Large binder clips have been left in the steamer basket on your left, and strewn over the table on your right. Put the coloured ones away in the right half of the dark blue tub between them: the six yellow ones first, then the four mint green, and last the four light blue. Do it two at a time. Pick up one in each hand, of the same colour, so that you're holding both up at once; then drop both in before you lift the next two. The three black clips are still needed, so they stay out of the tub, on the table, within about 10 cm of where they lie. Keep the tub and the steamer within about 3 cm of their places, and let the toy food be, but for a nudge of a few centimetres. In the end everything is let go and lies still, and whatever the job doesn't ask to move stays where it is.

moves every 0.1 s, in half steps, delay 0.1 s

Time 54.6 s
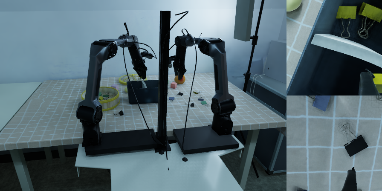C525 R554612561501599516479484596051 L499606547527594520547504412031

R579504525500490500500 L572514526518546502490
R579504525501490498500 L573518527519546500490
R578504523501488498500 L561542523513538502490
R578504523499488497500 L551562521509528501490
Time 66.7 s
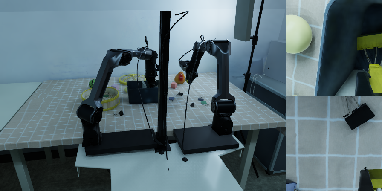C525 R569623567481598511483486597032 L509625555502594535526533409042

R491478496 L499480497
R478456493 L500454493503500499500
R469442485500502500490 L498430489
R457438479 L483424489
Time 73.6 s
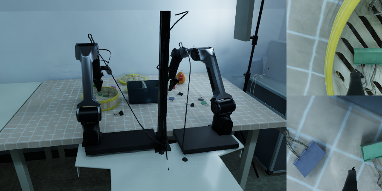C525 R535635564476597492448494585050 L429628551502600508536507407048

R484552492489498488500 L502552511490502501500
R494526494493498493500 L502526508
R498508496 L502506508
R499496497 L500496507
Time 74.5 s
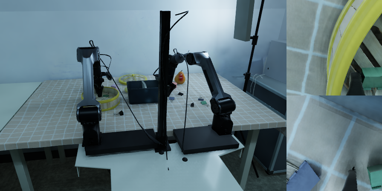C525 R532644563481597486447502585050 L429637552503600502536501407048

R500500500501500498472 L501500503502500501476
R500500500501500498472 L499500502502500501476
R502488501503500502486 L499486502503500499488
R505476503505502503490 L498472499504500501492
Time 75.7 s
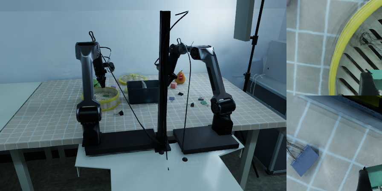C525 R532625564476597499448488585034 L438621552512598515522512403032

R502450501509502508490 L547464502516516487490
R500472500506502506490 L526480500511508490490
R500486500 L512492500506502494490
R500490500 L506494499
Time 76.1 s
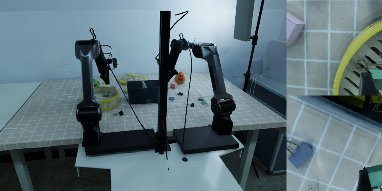C525 R532618564473596503449483584033 L444616552520596520514518403032

R500492500 L503492502
R500492500 L502492501
R500494500 L502494501
R501496503
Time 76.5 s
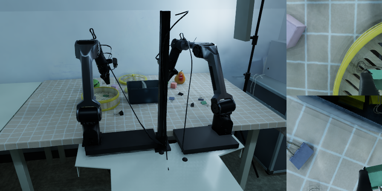C525 R532618563472596503449483584033 L445616552521595521514518403032

hold
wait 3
R494490498502504501490
R489478495502506501490
R469468482503518499490
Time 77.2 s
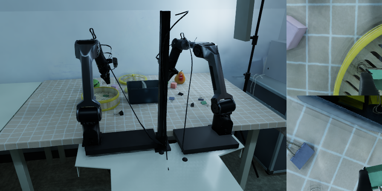C525 R533617563472596504450482585033 L445615552522595522514519403032

R451462473501528498490
R436468463501534496490
R431478462499538494490
R431490462498540492490
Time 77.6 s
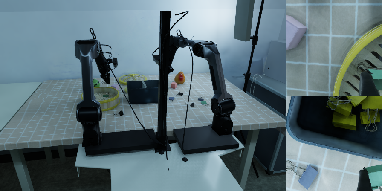C525 R525612558474596507463483592033 L445615552522595522514519403032

R430496464498542492490
R438518471498538492490
R446540477498532492490
R465568491497520493490
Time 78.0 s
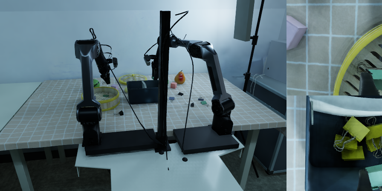C525 R513611551479597510483486598033 L445615552522595522514519403032

R481584500497512493490
R492584504496504492490
R496578507497502491490
R497554505499500494514
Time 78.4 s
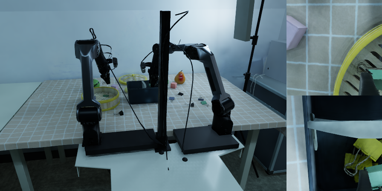C525 R510623550483598509490489599033 L445615552522595522514519403032

R497534505501500496510
R499502502502500497505 L512494500
R502480501 L523488501
R508454498503502499500 L545476501
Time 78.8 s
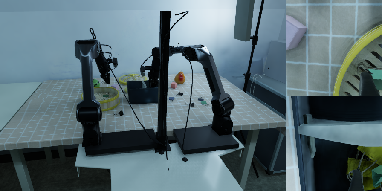C525 R510627550484598508491490599043 L446615552522595522514519403032

R518430495503504499500 L565466502
R542434487498516499500 L577464503502496501490
R563446484497528498500 L579468499
R582472484491538496500 L579476499
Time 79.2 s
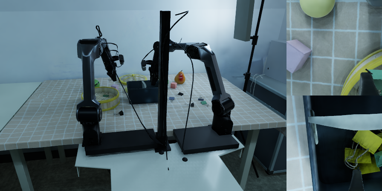C525 R512617549482598510495489599043 L457611553522595524515521403032

R590492480487542494500 L579480499
R592502479487544494508 L579486499501496503490
R591504478487544494508 L581496500
R591502478489544495505 L581504500498496503490
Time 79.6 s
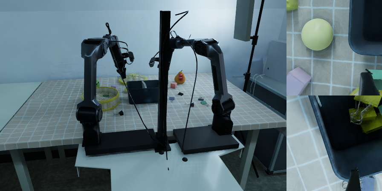C525 R526614546486599508519495598048 L471607553522594525516522404032

R591502478490546493500 L580506505499494504490
R590504480490546493500 L580506505501494503490
R589508482490544493500 L580506505502494504490
R589510482492544495500 L581506508
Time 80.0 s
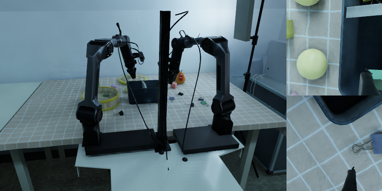C525 R540614542489599505543500590051 L485607552521594525517522404032

R590512480493544493500 L583504509503496502490
R589516482493544493500 L581506508504496501490
R586518485496544492500 L580506505504496501490
R585520487496542492500 L581508508504494501490
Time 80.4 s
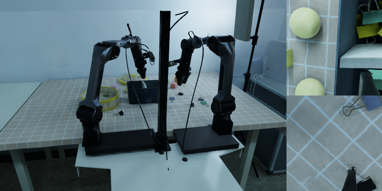C525 R555616538492600501565504576051 L500607553521594528518524405031

R585520487496542492500 L583510509504494501490
R587520488496542492500 L567532508501496503490
R588520486496544492500 L551554507498496506490
R586524485497542491500 L526576508495496508490
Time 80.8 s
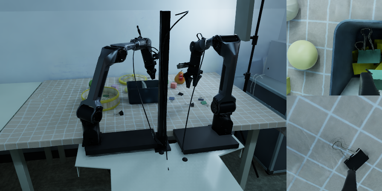C525 R568619535495600499582504557051 L513610554522593530520526405031

R585526484497542491500 L513586513496498507490
R575534487498536492500 L507580514496498507490
R569540490498532492500 L504574512496498507490
R544540495500520493500 L500552507496498507514
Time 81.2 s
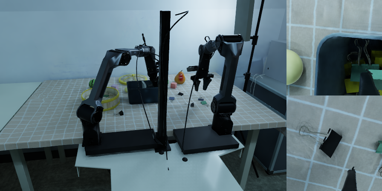C525 R581623532498600497593503536051 L516622554519595526520522405031

R524538499501510496500 L500532507499500504512
R511526502 L499498504502500501507
R508516503 L498476503
R506510502 L491450499504498501500
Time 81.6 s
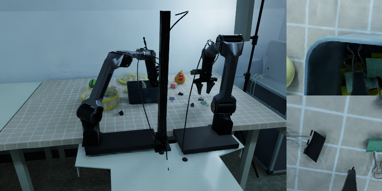C525 R584627531499600498595501530051 L516627555517595524520521404043

R506510502 L483426496506496499500
R504510501 L461426494502484497500
R504510501 L442436490498474496500
R504508501 L422466492492466497500
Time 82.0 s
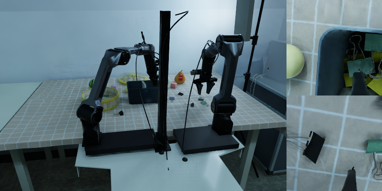C525 R584628532499600498595501530051 L514616553519594527523522405043

R504504501 L410488491487460498500
L408502490487458498509
L409504488487456498509
L412500488488456497505
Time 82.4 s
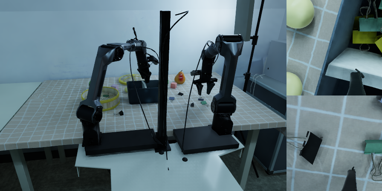C525 R585629532500600497595501530051 L500613552515596525543517411049

L413498491488456497500
L413498491489458495500
L412500488488458497500
L412500488488456497500
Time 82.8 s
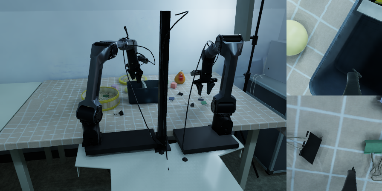C525 R585629532500600497595501530051 L485613551511597523563511423052

L413500486489456498500
L413502486489456498500
L413504486489456498500
L413506486489456498500
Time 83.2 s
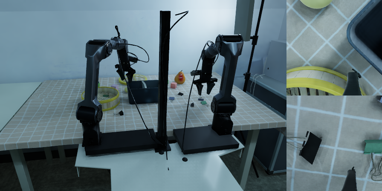C525 R585629532500600497595501530051 L471613550507598520579507440052

L413508486489456498500
L413510486490456501500
L414510485490456501500
L416512486490460501500
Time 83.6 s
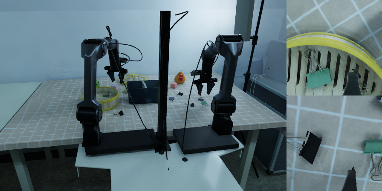C525 R585629532500600497595501530051 L457614549504598518592503460052

L423512486492464502500
L438512488493470503500
L451516492493476503500
L459518493493482503500
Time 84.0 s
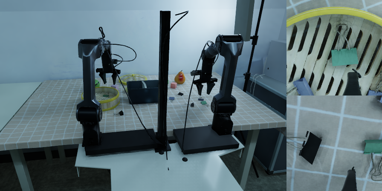C525 R585629532500600497595501530051 L447616547502599515598501479052

L466520494493486503500
L470522495493488503500
L473522497493490503500
L479520498493492503500
